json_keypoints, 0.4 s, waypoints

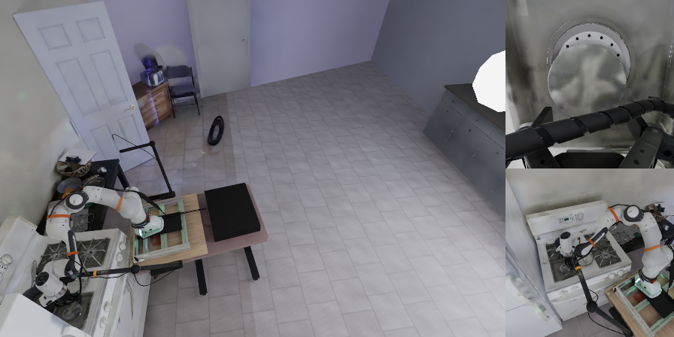R 394 499 15, -2 2 -100, 99 -17 -2, 88. Camera -526 1364 1767, -19 -69 -70, -96 26 0
{"arm": {"points": [395.6, 496.3, 134.9, 340.4, 507.9, 16.0, 447.1, 489.6, 13.9]}}

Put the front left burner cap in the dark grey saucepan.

{"arm": {"points": [394.9, 505.5, 124.5, 342.1, 519.1, 4.8, 448.4, 500.8, 4.5]}}
